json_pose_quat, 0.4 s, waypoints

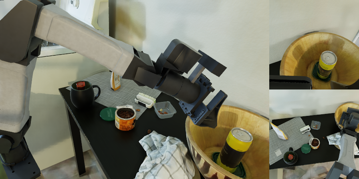R 422 -352 197, 71 -55 -44, -60 -80 3, 72. Camera 1 -464 503, 62 59 -52, 71 -70 6
{"arm": {"position": [0.422, -0.352, 0.197], "rotation": [0.178, 0.808, -0.261, 0.497], "gripper": 0.072}}

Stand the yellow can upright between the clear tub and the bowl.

{"arm": {"position": [0.412, -0.388, 0.196], "rotation": [0.204, 0.773, -0.289, 0.526], "gripper": 0.073}}
